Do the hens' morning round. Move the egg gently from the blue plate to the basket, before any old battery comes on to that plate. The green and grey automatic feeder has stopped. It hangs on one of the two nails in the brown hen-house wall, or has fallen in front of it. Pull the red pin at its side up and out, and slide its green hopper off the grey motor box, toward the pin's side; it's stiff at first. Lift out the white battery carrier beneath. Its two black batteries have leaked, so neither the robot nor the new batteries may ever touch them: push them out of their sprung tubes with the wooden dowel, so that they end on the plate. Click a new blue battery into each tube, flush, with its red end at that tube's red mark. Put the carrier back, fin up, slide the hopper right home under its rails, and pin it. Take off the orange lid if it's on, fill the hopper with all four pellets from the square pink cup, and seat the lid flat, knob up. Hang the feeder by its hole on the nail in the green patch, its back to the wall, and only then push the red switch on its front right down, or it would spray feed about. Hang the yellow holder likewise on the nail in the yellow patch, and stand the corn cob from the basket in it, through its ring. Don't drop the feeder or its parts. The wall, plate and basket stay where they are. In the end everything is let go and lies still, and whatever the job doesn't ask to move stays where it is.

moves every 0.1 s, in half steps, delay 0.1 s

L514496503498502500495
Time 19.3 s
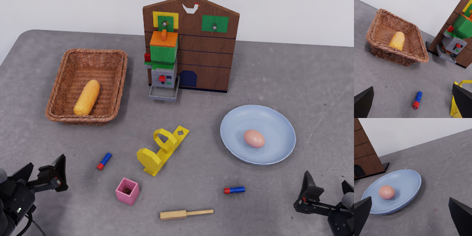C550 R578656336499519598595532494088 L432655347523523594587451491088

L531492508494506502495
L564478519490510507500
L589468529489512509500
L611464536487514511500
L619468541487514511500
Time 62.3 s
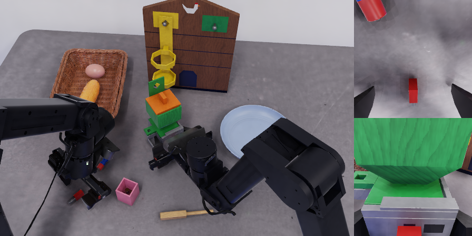C550 R494675382449520584585499552060 L442689342483596479575499434086

hold
L502488502
L502478502
L513452513505498492500
L524432520511498481500
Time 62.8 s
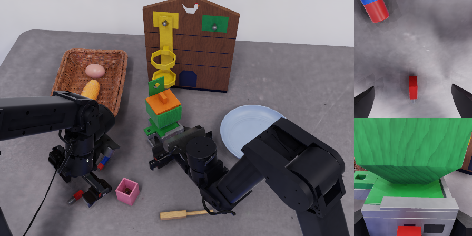C550 R494675382449520584585499552060 L443684343484597481575500434086

L545432535525496462500
L557446542532496447500
L566454553540500441500
L571454561543502438500
L571450563547508438500
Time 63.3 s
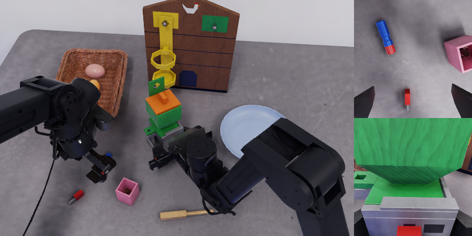C550 R494675382449520584585499552060 L455671353521597508575489435086

L571448565550510440500
L573444565552516442500
L573440567554518444500
L571438563556522448500
L565438559556522452500
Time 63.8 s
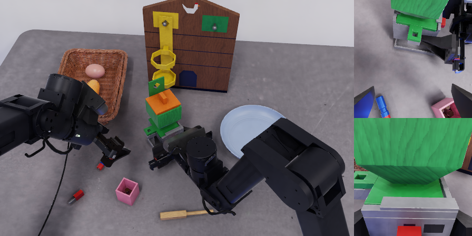C550 R494675382449520584585499552060 L471660366561571536562485423086

L554444550549520462500
L545450543542518469500
L530464530529514480500
L521472518521510486500
L511482511511504491500
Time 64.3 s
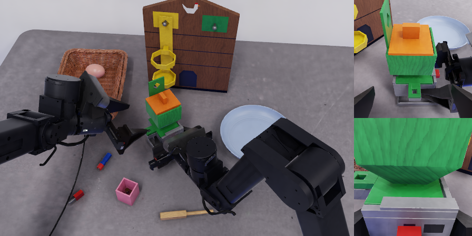C550 R494675382449520584585499552060 L479652374578546543550495414086

L504490506508502495500
L502494504
L502494502
L502492502
L502492504
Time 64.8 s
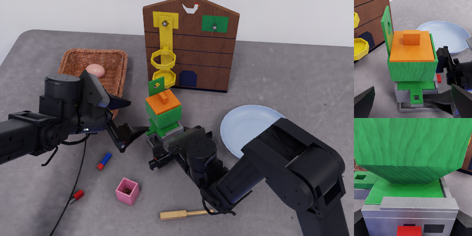C550 R494675382449520584585499552060 L480651375579544544550497413086

L502494502
hold
hold
hold
hold
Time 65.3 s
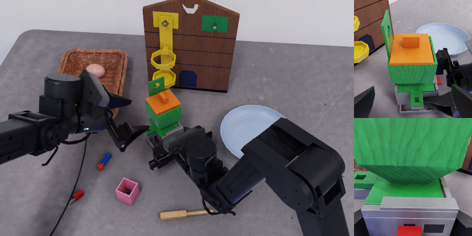C550 R494675382449520584585499552060 L480651375579543544549497413086

L511506507
L521512512
L538520523
L549524532
L545524533
L536520527
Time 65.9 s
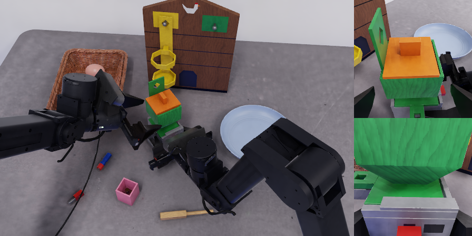C550 R494675382449520584585499552060 L489656379580543542548497412086

L524512520
L515508515
L507504510
L502504504
hold
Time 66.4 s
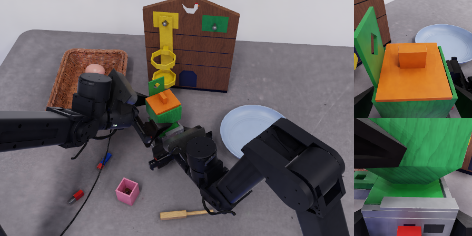C550 R494675382449520584585499552060 L493657382580542543549497413086

hold
L498504502
L498504502
hold
hold
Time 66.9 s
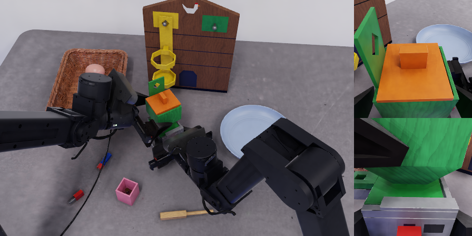C550 R494675382449520584585499552060 L493657382579543544549498413086

hold
L500500500500500500460
L500500500500500498460
L500500500500500498460
L498500502500500500460
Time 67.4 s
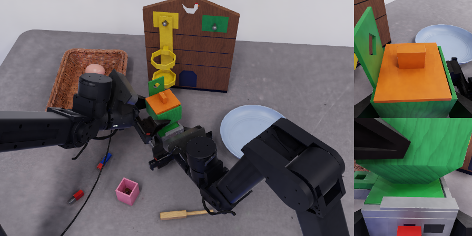C550 R494675382449520584585499552060 L493657382580542543549497413064

L498500502500500500460
L498500500500500500460
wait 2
L498500498
L496500498
L492500495
L487500491
L481500487
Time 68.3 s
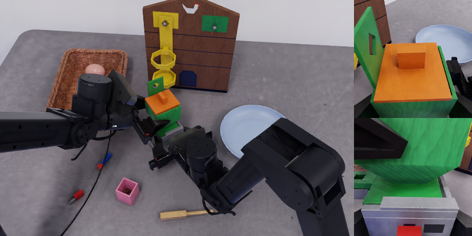C550 R494675382449520584585499552060 L492657381580542543549497413064

L477500486
L469498482
L464500479498498500490
L464500477
L464500477
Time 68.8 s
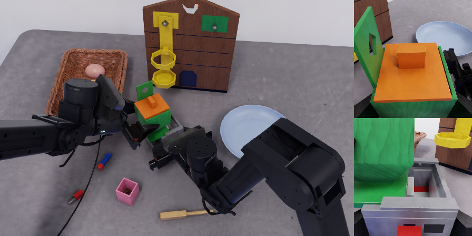C550 R494675382449520584585499552060 L485657378579542544550497414064

L462492477
L464484477
L470478480
L481474481502506498490
L491478485504506498490
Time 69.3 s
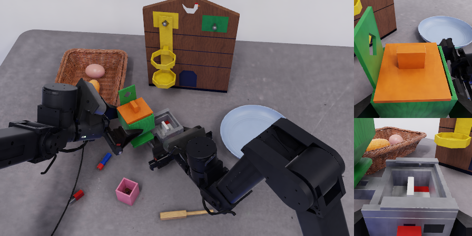C550 R494675382449520584585499552060 L476656373578544545552496415064

L497482488504506498490
L501484492504506498490
L504486494504506498490
L506486498504504498490
L506486498504504496490
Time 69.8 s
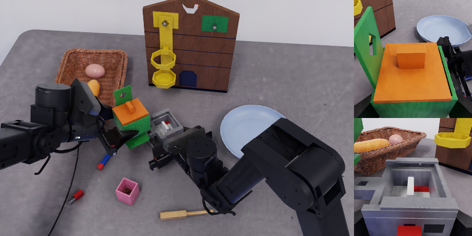C550 R494675382449520584585499552060 L475655372578545544551496414064

L506486500504504496490
L506486500504504496490
L504486500
L502490500
L502496500
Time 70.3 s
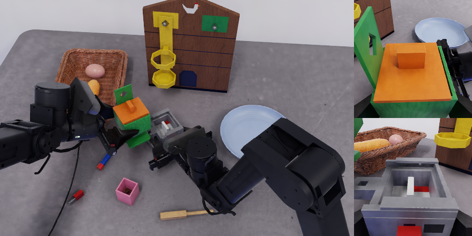C550 R494675382449520584585499552060 L476653372579543544550496413064

hold
hold
hold
hold
R500500502500500500521 L488504495500496502490
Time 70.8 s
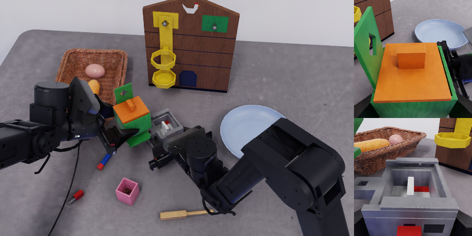C550 R494675382449520584585499552060 L476653372579542544550496413064

R500500502500500500521 L473506490500492502490
R505496492500500500518 L438512479500482500490
R505480482504498504500 L411520469498474500490
R517470459504498506500 L389526466498464500490
R527462440507498508500 L379528465498460500490
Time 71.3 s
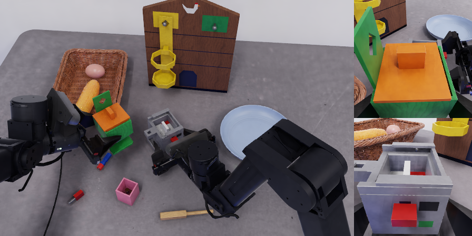C550 R498678377451525583586498551080 L459656367571542557564497423064

R535442435492496497500 L374532474498454502490
R539422437477496488500 L374534480498452502490
R525424456460496477500 L371536492498450500490
R514450471443496466500 L370534504498450500490
R499468490435496463500 L371530520500452502490
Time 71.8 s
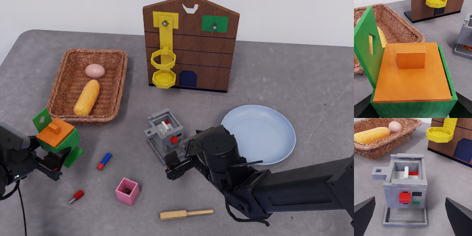C550 R505662367456548576585497552080 L427664364542543580590496456064

R494476500433498463500 L372526532502452502490
R483492513435498465500 L379528541502456502490
R476500522439500469500 L387530545502460504490
R472506526450502476500 L430534531502476504490
R472506528460502481500 L467540515502488504490
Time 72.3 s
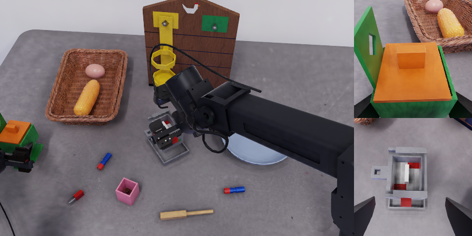C550 R501658374476587544585497552080 L402673372515544588599496485064

R477504520473502490500 L490532503
R485500511484500495500 L494522500
R488494505492500501500 L494510502
R490490503 L496508500
R490490503500500506500 L498506498
